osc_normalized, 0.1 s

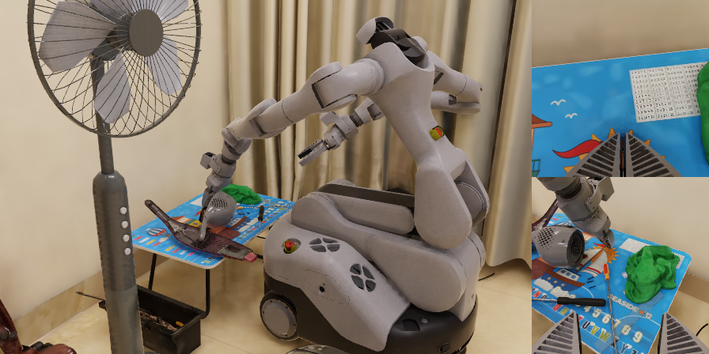R 418 -230 197, 63 47 -61, 60 -80 0, 80. L 697 23 21, 48 1 -88, 1 -100 0, 2. Camera -689 1515 875, 56 -76 -34, -81 -59 0

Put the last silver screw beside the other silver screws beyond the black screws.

[0.000, 0.000, 0.000, 0.000, 0.000, 0.000, -0.34, -0.001, 0.002, -0.007, 0.000, 0.000, 0.000, 0.97]
